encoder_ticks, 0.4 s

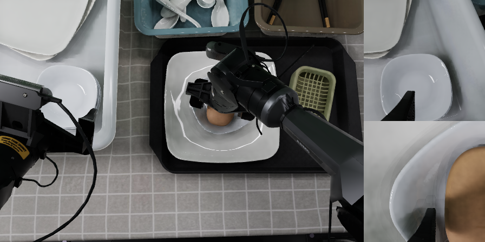R joints 36 112 -78 -2 59 54, 302 -74 50, 2 -1 -100, -28 -96 1, 71. L joints -27 58 -48 8 43 -12, 266 197 220, 63 -19 -76, -29 -96 0, 99. Camera 133 11 782, 19 0 -98, -3 -100 0
2463,3319,1161,2030,2724,2666,71,1744,2709,1501,2142,2540,1909,99

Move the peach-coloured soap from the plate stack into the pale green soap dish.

2459,3326,1185,2027,2682,2668,71,1744,2709,1501,2142,2540,1909,99
